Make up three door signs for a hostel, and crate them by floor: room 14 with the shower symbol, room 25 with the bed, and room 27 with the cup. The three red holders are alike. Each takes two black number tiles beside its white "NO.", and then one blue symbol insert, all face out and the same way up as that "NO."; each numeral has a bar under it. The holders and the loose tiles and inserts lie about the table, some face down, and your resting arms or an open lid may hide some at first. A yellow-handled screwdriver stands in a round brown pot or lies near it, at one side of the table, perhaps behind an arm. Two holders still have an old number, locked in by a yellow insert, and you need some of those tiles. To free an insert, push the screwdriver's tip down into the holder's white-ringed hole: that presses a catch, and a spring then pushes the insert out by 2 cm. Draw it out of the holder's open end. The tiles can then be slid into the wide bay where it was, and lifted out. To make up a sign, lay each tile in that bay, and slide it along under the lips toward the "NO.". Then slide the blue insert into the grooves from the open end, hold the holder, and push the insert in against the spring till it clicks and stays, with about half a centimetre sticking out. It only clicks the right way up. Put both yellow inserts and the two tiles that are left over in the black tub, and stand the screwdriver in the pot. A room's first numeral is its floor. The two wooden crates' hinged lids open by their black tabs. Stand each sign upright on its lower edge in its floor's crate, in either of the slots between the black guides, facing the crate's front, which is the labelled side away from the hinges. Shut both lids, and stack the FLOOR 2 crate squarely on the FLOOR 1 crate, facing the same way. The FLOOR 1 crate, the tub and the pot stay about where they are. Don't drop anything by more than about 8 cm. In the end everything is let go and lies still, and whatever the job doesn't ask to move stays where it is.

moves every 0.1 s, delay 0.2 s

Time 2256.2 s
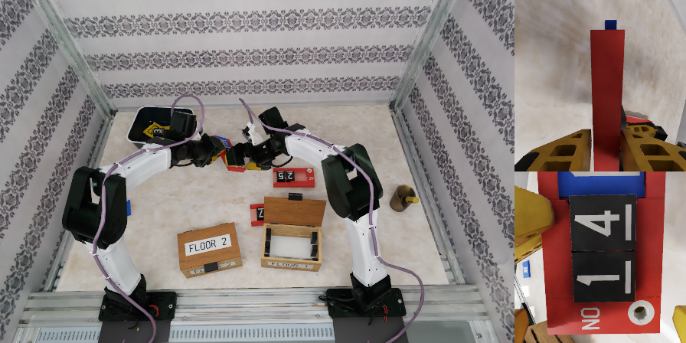C556 R478698384422563500558573536090 L467693396553570548566430528016

R497502508502503500500
R497500509503503500500
R498499509503503500500
R498499509503503500500
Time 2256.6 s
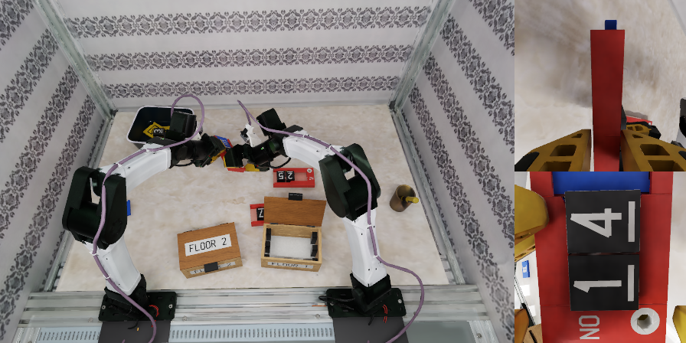C556 R477699384422563499558573536090 L467693396553570548566430528016

R498500508503503500500
R498500507503503500500
R499501506502502500500
R500502504
R501502502
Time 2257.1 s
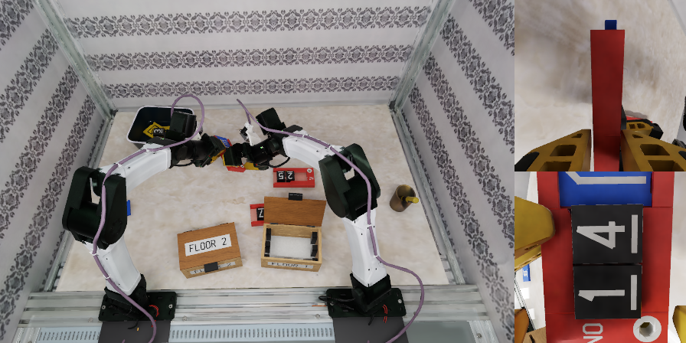C556 R476699385422562502558573536091 L467693396553570548566430528016

R501502500
hold
hold
hold
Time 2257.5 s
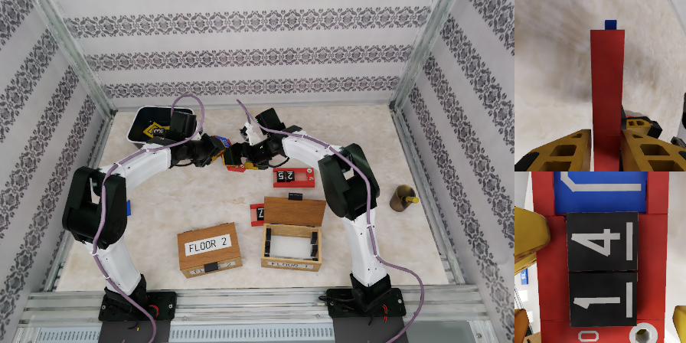C556 R476699386422562503559572536091 L467693396553570548566430528016

hold
R501500499500500500469
R501500499500500500469
R501500499500500500484
R501499498499500500490
R501499499499500500490
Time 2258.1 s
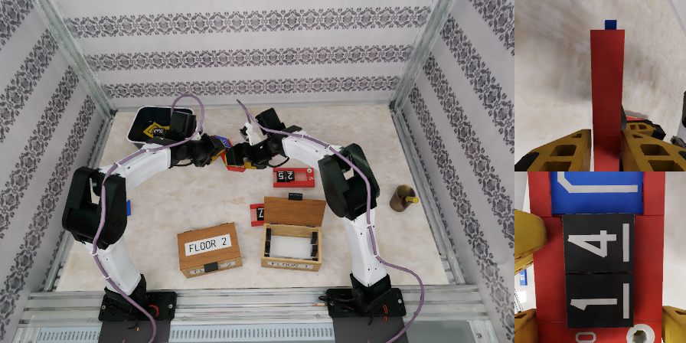C556 R476699386422563503559572536070 L467693396553569548566430528016

R500499498499500500490
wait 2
L500500500500500500522
L500500500499500500522
L500501500499500501515
L500503500
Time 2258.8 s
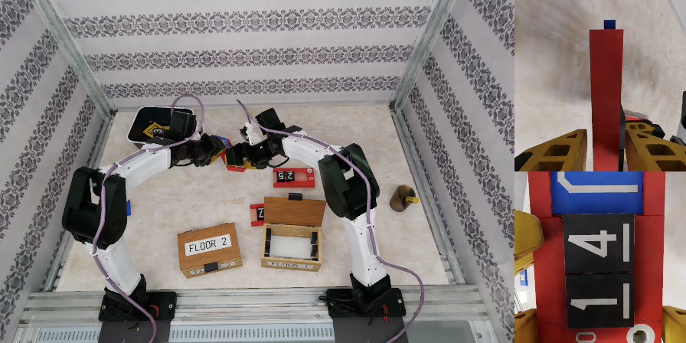C556 R476699386422563503560572536070 L467692395554569548566430527036

L499504500
L499504500
L493501494497500502500
L487498487495501502500
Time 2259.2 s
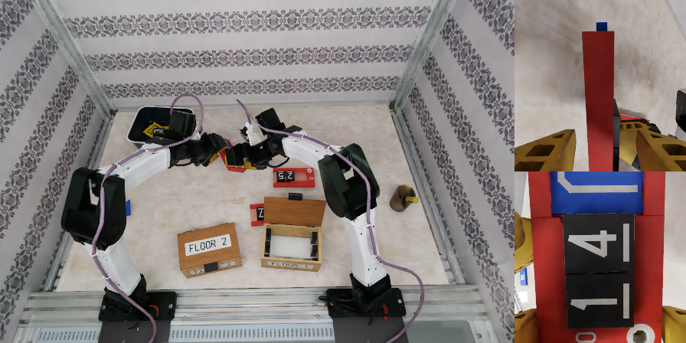C556 R476700386422563503560572535070 L467692395554569548566430527036

L481488482496500502500
L478479480
L478477481
L483488483
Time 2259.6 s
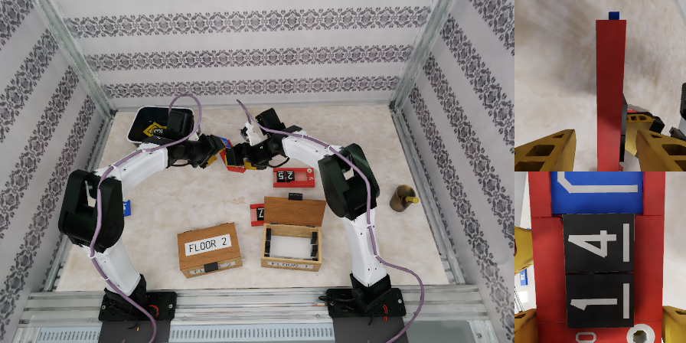C556 R476700386422563503560572535070 L464688392553570547566431529036

L487497487498501502508
L489501491498500502508
L488499494499499502500
L490499495
